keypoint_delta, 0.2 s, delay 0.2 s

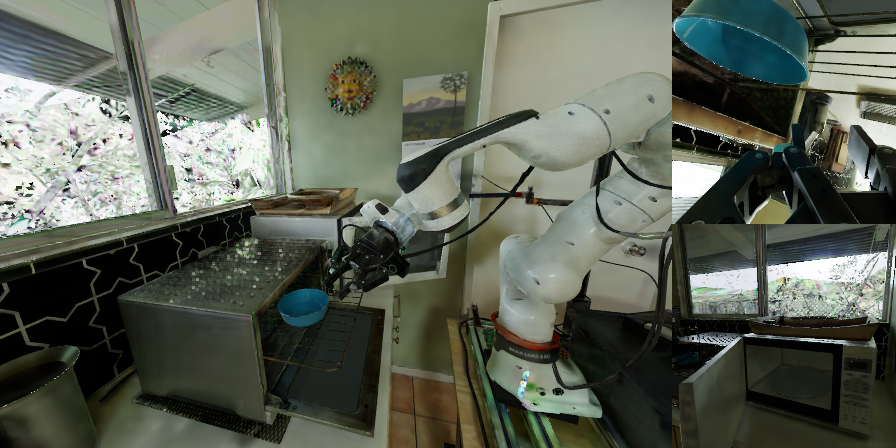R -10 235 436, -72 47 -51, 66 26 -70, 39. Camera 477, -1 23 97, 100 4 0

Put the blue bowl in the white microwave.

R505511508502505509493505514
